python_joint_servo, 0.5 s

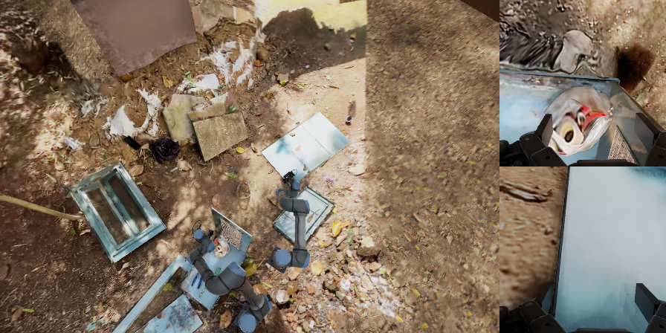R joints -154 -180 -56 6 106 -44, 340 -1070 13, 53 -43 -73, -34 -90 28, 87. L joints -105 -132 -88 -54 83 -20, 596 -80 262, -11 -10 -99, 9 -99 9, 87. Camera 129 15 2518, 22 -35 -91, -85 -53 0
right.servo_j([-2.684, -3.146, -0.973, 0.107, 1.855, -0.762])
right.gripper.move(0.087)
left.servo_j([-1.831, -2.308, -1.538, -0.950, 1.451, -0.356])
left.gripper.move(0.087)

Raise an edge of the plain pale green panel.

right.servo_j([-2.724, -3.197, -0.839, 0.017, 1.889, -0.825])
left.gripper.move(0.088)
